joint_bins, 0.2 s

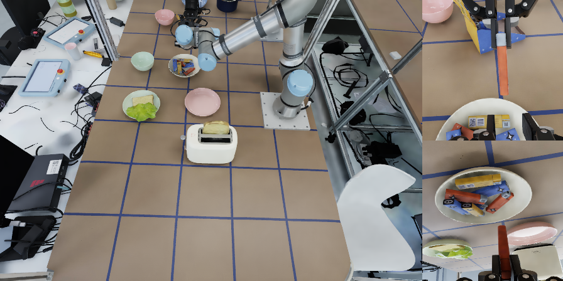R joints 89 -72 111 -132 -38 -261, 553 -40 179, 4 79 -61, -99 12 9, 12. L joints -89 -108 -108 -55 47 93, 555 68 159, 0 -68 -73, -100 2 -2, 32. Camera 456 1138 999, -4 -49 -87, -100 -1 5

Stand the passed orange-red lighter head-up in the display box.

126 124 129 129 120 138 0 126 128 130 129 136 133 94
